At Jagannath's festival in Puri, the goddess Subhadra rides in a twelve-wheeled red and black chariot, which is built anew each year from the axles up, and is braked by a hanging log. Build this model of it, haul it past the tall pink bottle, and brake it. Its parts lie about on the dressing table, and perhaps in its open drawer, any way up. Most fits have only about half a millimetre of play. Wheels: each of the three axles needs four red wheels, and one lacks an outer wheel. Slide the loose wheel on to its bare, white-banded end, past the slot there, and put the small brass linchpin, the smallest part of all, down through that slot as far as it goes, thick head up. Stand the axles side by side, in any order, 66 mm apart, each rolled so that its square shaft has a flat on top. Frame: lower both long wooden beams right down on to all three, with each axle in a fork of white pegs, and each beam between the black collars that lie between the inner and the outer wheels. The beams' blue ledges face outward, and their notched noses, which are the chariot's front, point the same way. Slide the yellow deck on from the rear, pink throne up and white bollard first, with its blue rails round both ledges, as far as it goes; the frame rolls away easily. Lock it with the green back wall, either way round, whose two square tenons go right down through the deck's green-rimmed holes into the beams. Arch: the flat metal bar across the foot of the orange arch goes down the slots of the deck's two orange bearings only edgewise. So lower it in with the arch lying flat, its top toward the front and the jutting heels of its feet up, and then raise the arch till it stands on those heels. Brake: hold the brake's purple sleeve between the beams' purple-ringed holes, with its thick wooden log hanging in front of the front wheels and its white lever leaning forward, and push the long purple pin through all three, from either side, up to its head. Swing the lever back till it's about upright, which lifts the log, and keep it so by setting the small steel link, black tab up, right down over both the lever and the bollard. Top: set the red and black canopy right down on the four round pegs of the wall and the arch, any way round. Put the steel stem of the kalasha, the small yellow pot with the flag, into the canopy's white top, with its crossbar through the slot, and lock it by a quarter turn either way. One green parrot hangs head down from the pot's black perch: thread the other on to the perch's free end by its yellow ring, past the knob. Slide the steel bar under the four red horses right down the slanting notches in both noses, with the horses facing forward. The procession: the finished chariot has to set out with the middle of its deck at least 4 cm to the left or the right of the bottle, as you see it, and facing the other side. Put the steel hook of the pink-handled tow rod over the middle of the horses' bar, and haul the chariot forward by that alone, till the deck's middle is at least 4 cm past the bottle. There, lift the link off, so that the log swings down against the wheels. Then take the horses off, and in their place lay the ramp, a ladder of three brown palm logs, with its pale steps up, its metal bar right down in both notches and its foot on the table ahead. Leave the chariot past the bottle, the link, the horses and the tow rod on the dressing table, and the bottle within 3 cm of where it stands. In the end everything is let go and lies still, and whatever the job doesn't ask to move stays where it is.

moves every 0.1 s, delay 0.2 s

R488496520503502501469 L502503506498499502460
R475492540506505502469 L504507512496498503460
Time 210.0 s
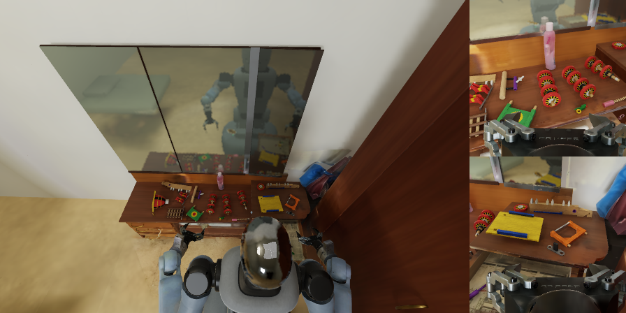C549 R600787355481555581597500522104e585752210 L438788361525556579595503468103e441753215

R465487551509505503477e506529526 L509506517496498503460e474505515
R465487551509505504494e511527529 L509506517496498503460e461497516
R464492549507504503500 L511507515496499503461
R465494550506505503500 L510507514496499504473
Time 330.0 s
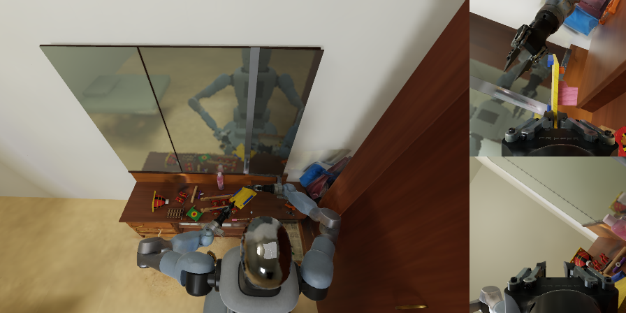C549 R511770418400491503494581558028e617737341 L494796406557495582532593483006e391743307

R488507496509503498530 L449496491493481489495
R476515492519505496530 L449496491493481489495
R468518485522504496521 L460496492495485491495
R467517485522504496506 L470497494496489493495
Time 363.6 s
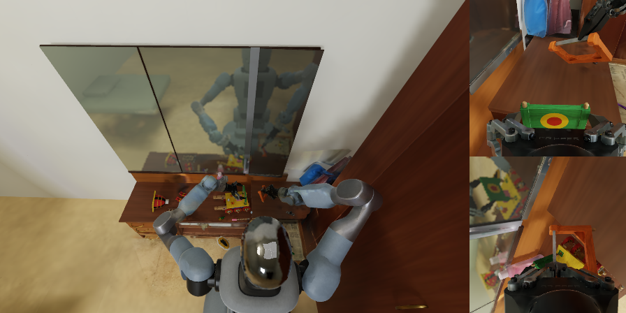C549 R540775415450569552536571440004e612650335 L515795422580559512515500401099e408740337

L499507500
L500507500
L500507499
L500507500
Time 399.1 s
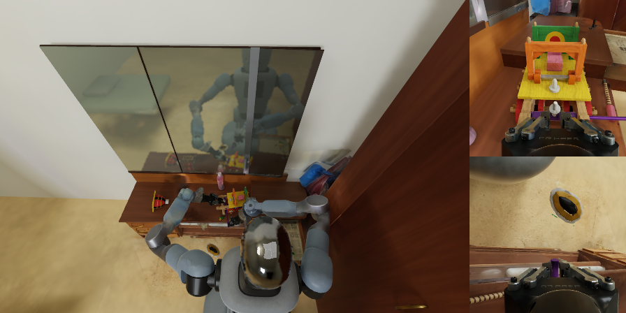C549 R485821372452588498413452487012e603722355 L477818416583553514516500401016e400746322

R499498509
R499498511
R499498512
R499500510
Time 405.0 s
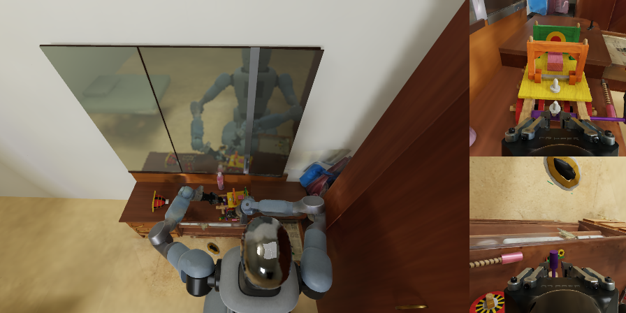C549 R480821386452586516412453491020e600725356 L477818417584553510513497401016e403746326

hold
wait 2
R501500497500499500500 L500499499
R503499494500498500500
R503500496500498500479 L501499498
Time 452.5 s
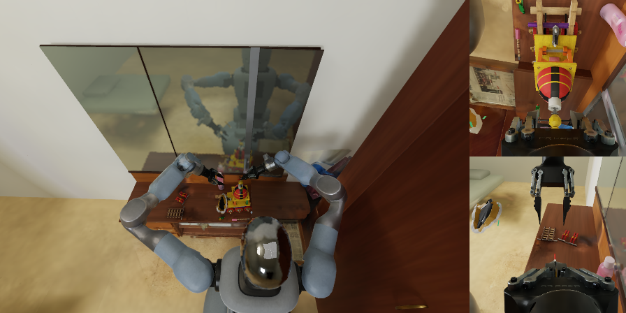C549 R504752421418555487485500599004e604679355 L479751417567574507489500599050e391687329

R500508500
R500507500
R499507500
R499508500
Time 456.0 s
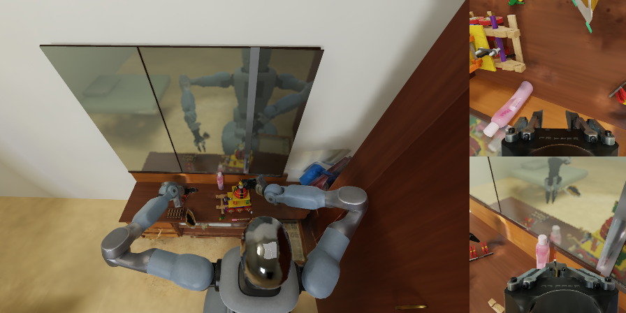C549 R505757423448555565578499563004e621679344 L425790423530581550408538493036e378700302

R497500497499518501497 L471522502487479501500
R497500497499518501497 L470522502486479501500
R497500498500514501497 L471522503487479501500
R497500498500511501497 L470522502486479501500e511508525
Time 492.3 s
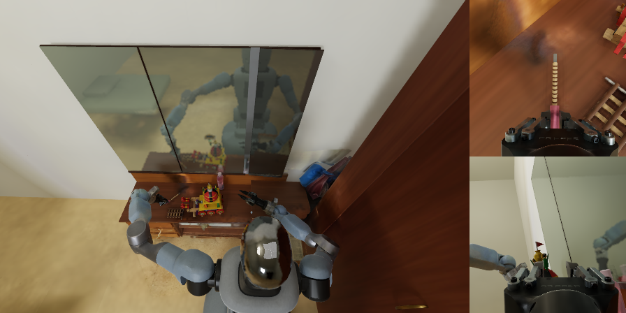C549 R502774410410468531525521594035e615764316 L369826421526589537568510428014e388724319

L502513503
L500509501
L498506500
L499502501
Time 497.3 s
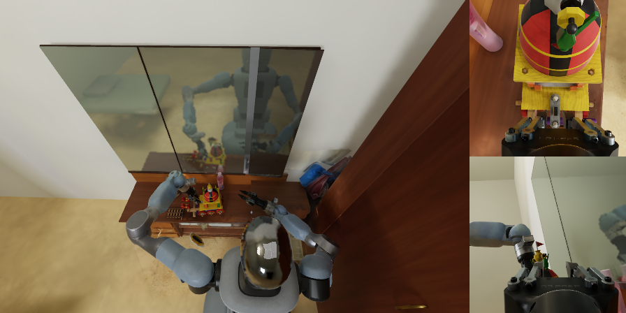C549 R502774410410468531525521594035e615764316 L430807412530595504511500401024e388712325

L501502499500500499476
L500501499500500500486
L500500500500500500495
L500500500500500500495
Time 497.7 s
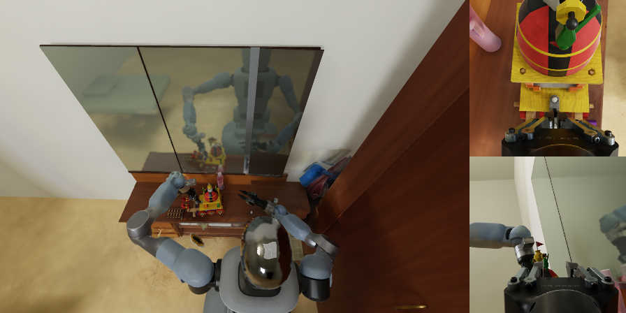C549 R502774410410468531525521594035e615764316 L430809412531595503511500401006e388713325

L500500500500500500495
L500492500
L500483500
L500477500
L501476501
L501485501
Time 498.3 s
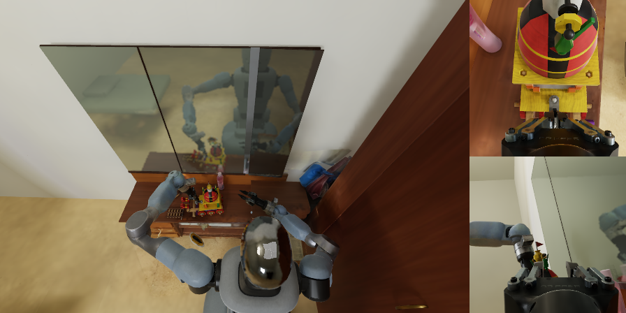C549 R502774410410468531525521594035e615764316 L430805412531595503511500401005e388712324

L501494502
hold
hold
L489495518502495497495
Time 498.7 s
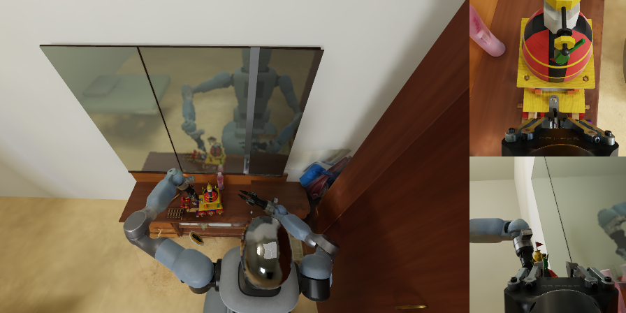C549 R502774410410468531525521594035e615764316 L430800412531595504511500401006e387710324

L477490536505489493495
L478501546505489494495
L487516545502493497495
L507531537499500500495
L512538531498502503495
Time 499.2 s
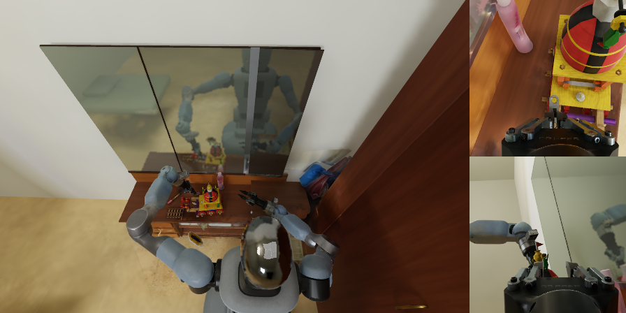C549 R502774410410468531525521594035e615764316 L424800426537592512522504402006e391712329

L517543524497504505495
L519544522497506505495
L514536516497504504495
L507528511498502503495
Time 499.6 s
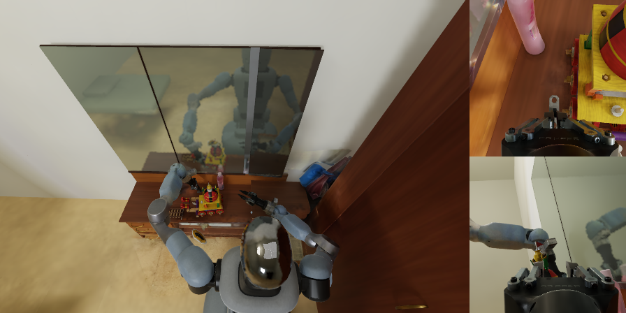C549 R502774410410468531525521594035e615764316 L431815438534594508516503401006e406719345

L500520508499501503495
L502517506498501502495
L501514503
L498513501
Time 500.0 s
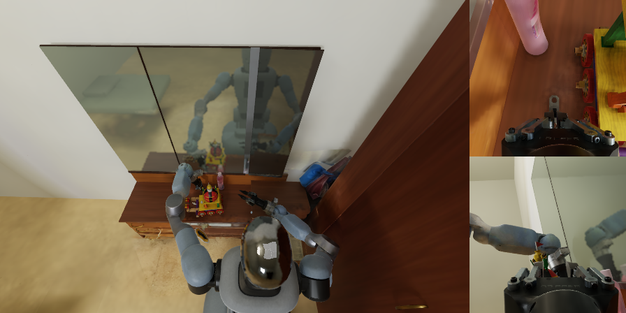C549 R502774410410468531525521594035e615764316 L435825443531595505511501401006e421725354

L495510499
L498507500
L500503500
Le496500498
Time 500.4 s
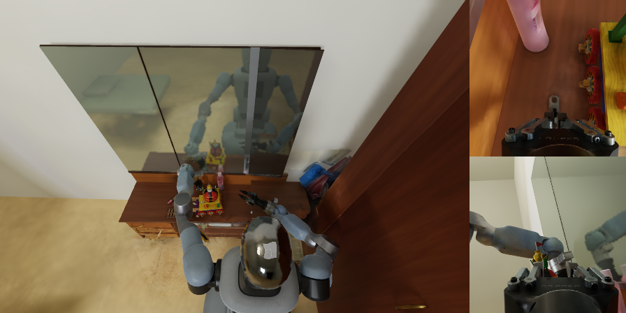C549 R502774410410468531525521594035e615764316 L435829444530595504511500401006e429727358

hold
hold
hold
L500500500500500500515
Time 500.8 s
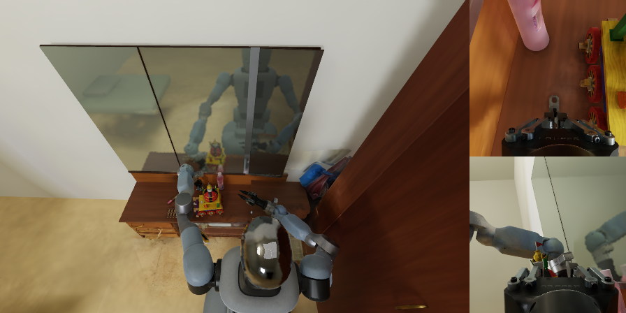C549 R502774410410468531525521594035e615764316 L435830444530595504511500401006e430728358

L500500500500500500515
L500500500500500500513
hold
hold
hold
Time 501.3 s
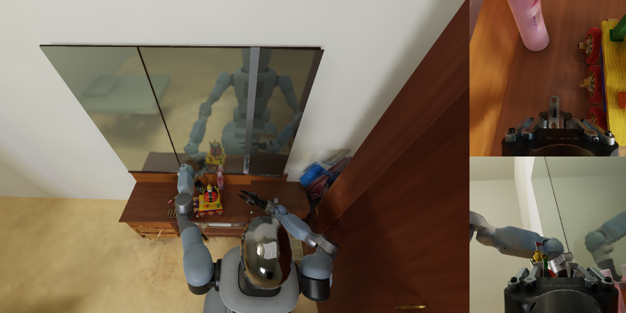C549 R502774410410468531525521594035e615764316 L435830444530595504511500401019e429727358

hold
L500484500
L500469500
L496466497501501500514
L496474491501502501514
L494480487500501501510
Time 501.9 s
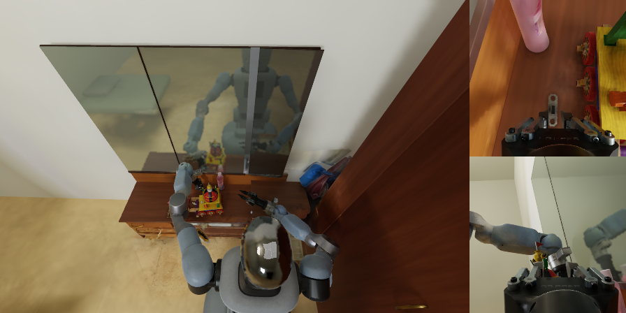C549 R502774410410468531525521594035e615764316 L434823443530595504512500401022e422724355

L494479488
L486474478
L476469466500501501500
L469470459500501502500
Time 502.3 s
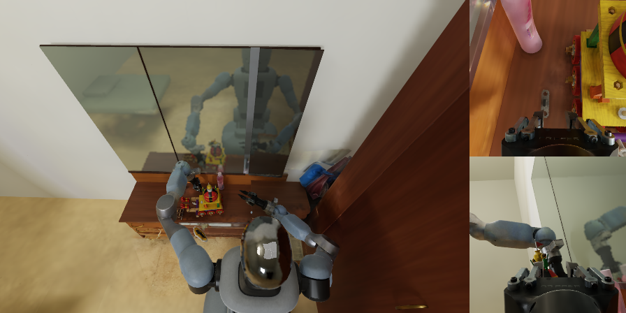C549 R502774410410468531525521594035e615764316 L431814437529596503512500401033e409718348

L473473458
L473481456500501502500
L469486455
L476492462
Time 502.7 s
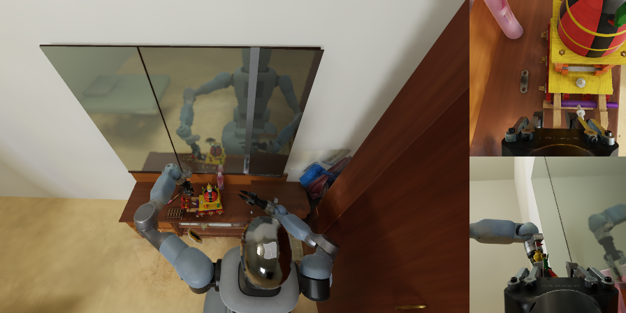C549 R502774410410468531525521594035e615764316 L418803421527596503512500401033e393711332

L480496470500501501500
L487498478
L489499482
L493499488
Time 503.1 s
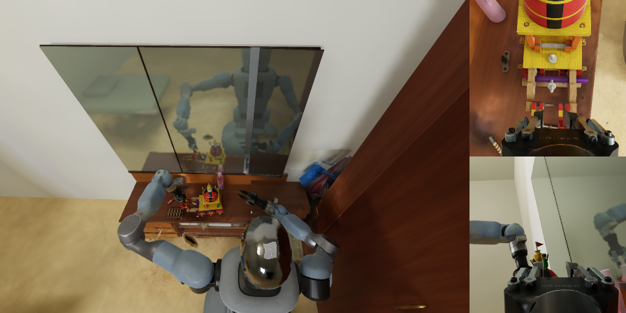C549 R502774410410468531525521594035e615764316 L408800407525597503512500401033e384708318

L495500492500500501500
L498501496
hold
hold
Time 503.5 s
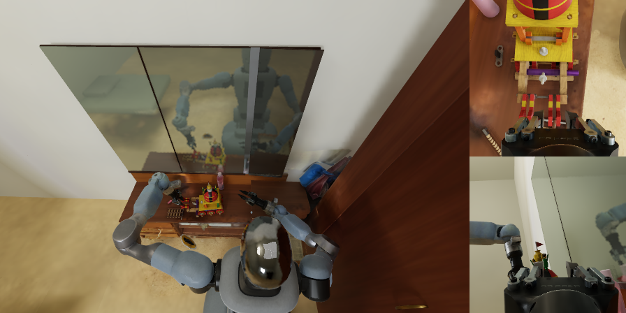C549 R502774410410468531525521594035e615764316 L405800403524597503512501401033e382707313

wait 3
L501507501
L503514501
L505518499
L505518499
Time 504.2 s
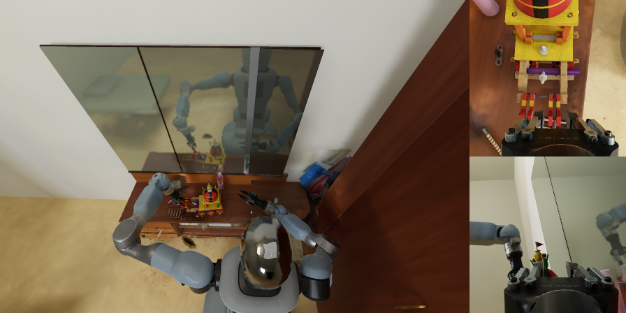C549 R502774410410468531525521594035e615764316 L405802403524597504512501401033e382707313

L504518500
L504518500
L503513500
L502507499
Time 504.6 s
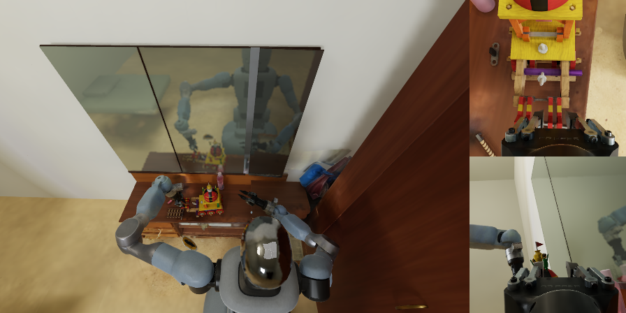C549 R502774410410468531525521594035e615764316 L407809403524597504512501401033e383709315

L501502500500500500466
L501501500500500500466
L501501500500500500478
L501501500500500500480
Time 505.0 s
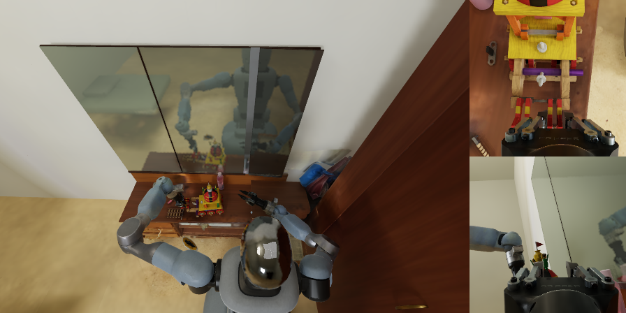C549 R502774410410468531525521594035e615764316 L407811403524597504512501401022e383710315

L501501500500500500480
L500501500500500500480
L502499500499500502490
L503498500499500505490
L505496500499501505490
L507495500499501505490
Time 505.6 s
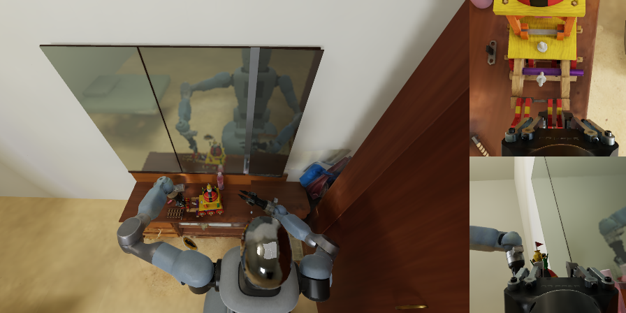C549 R502774410410468531525521594035e615764316 L408811403521598503512500401021e383710316

L509491501
L511488502
L509482502
L507477502
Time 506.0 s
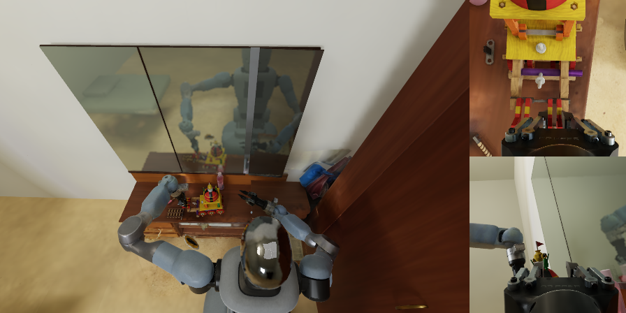C549 R502774410410468531525521594035e615764316 L410809403516599501512500401021e384709317

L504482503
L501492503
L499497501
L499498501
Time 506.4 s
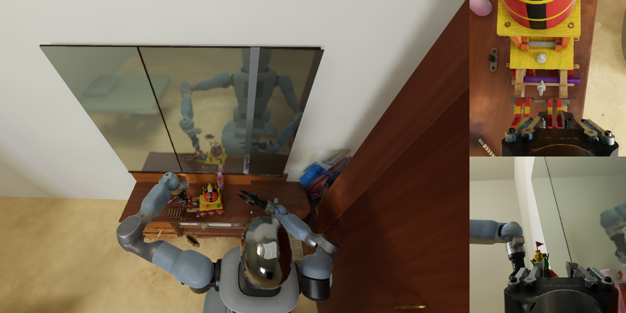C549 R502774410410468531525521594035e615764316 L413804403516599502511500401021e384707317

L499498501
L499498501
L499498501
L499498501
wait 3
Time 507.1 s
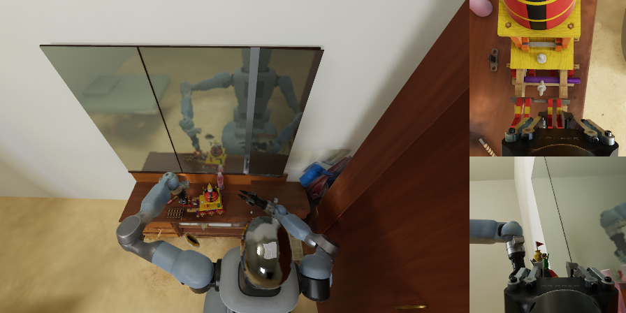C549 R502774410410468531525521594035e615764316 L412803403516599502511500401021e384707317

hold
L503483517500495495490
L507467533499489490490
L506465548501485487490
L503473549502483486490
L496501545504480487490
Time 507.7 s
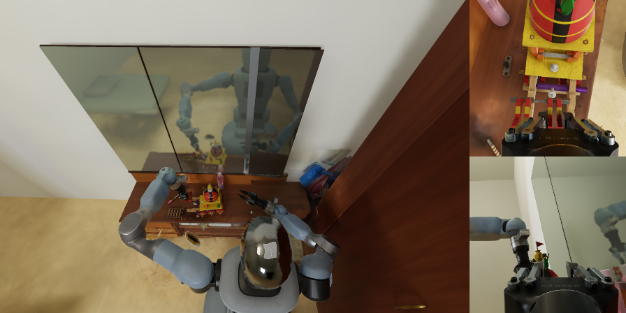C549 R502774410410468531525521594035e615764316 L415795412525597503521497402021e386708321

L493523541506479487490
L489546529506480489490
L488553525507481490490
L490557521506483491490
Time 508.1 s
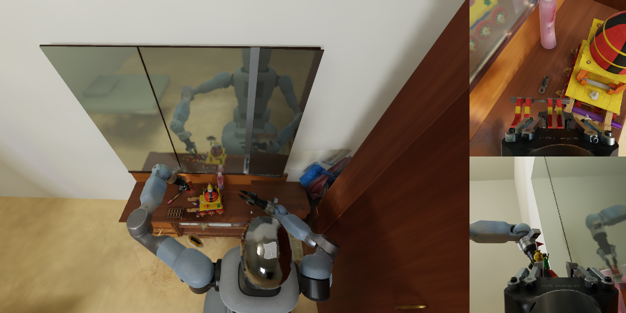C549 R502774410410468531525521594035e615764316 L414796430540589520546499411021e390712327

L490557520506483491490
L492545514505487493490
L493535507503491496490
L496523507502494497490
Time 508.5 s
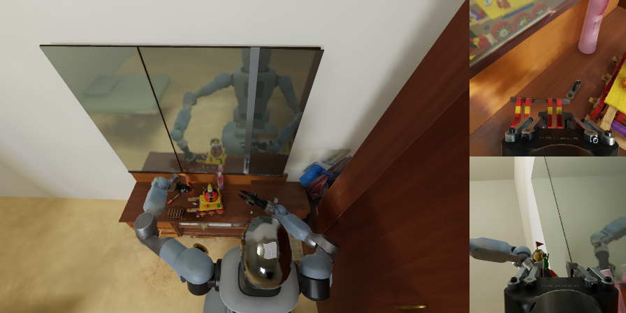C549 R502774410410468531525521594035e615764316 L410816440545580539566501425021e393724328

L499519506502495498490
L498515503501497499490
L500513499
L501509500e506510501
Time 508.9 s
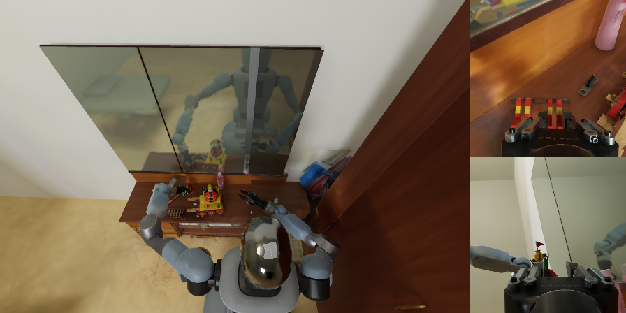C549 R502774410410468531525521594035e615764316 L408825443544577546572501430021e396730329

L501507499e504508500
L502504500
L501503499
L502502499
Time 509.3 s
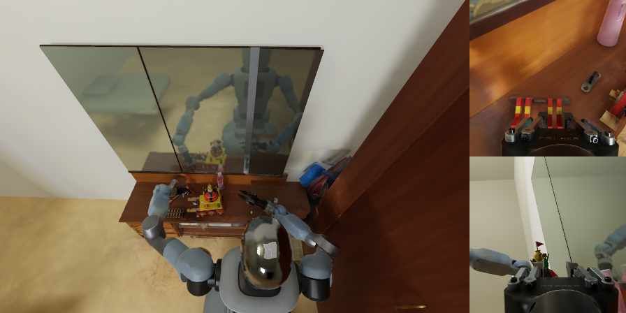C549 R502774410410468531525521594035e615764316 L408828443544577546572501431021e397733329

L502502499
L502502499
L502501500
hold
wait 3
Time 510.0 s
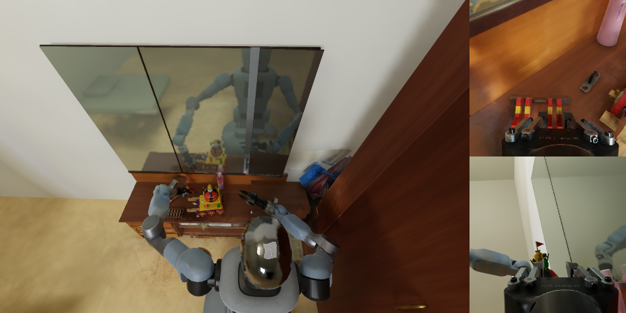C549 R502774410410468531525521594035e615764317 L408828443544577546572500431021e397733329

R490502492509498495492 L500500500500500500514
R479505484518496489492 L500500500500500500514
R475504483521496487494 L500500500500500500512
R476504483521496488500e493502504
R476503482521495488500e492505502
R476502483521496488500
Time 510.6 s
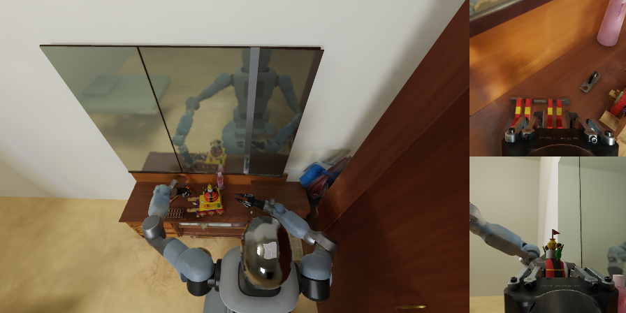C549 R494777404405477519521493597028e614763319 L408828443544577546572500431034e397733329

R477503483521496488500 L493488493
R476503481521495488500 L486476486
R476507481521495488500e493505500 L484468489493503504500
R475507480521495488500e491507498 L491466495487507508500
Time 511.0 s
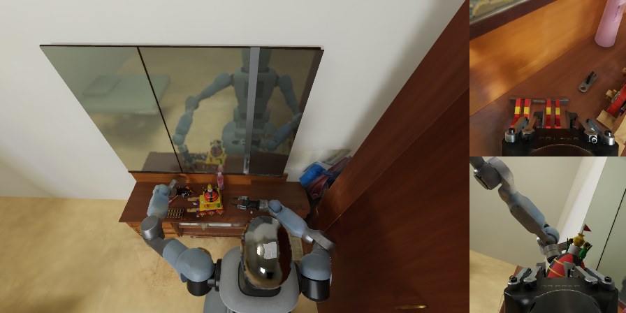C549 R484780397401491508511460591028e612763321 L407826441544577546572500431034e396731329

R475508481521496488500 L498465505486510510540
R475510481521495488500 L492473503485511513540
R474511480521495488500 L486485494487513515540
R474513480521495488500 L482492485491515516524
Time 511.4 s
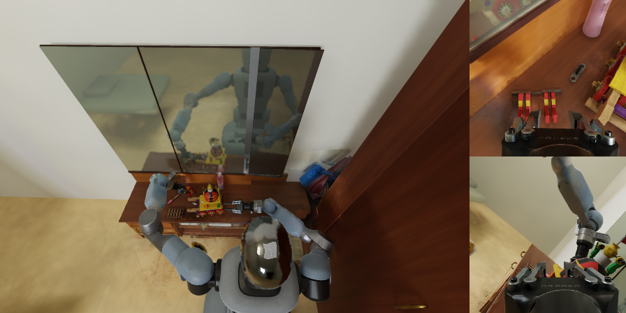C549 R475786389400509501495433574028e610764322 L403815437538589525563494423054e397723334

R474514479520495488500 L476503472494516517513
R474515480520495488500 L479507466495518517505
R474515480521495488500 L481512460496520516500
R474516480521495488500e487506503 L483513460498520515500
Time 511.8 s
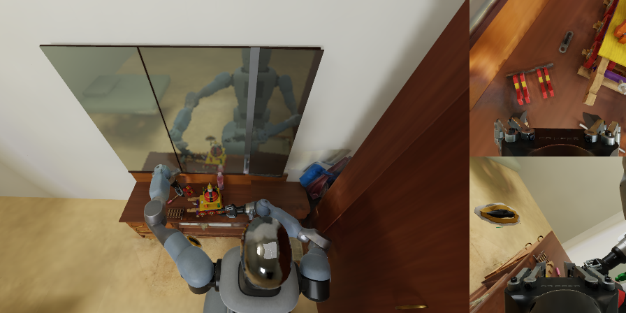C549 R465793382404528500476417550028e607765324 L395813429519598506547497412087e400716340

R478512482517495490500e487506502 L481515457498520515500
R483509484512496493500 L482515457498521516500
R489508489509498494500 L488513465498517513500
R491507491507498495500 L493510471498513509500
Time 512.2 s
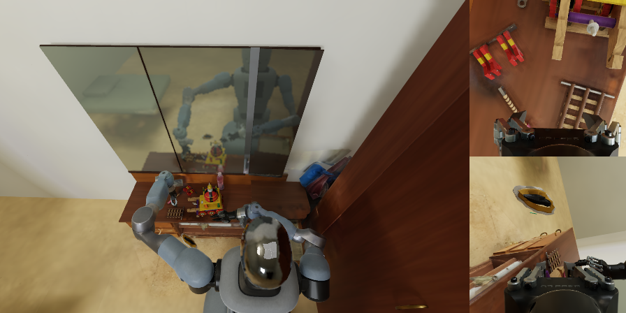C549 R456799375409542504460412524028e602766325 L385819413496600501521501402088e391712329

R493503494505498497500 L494507480499510507500
R496502497503499498500 L493506483499508505500
R498501499 L497504489500505503500
L497502493500503502500
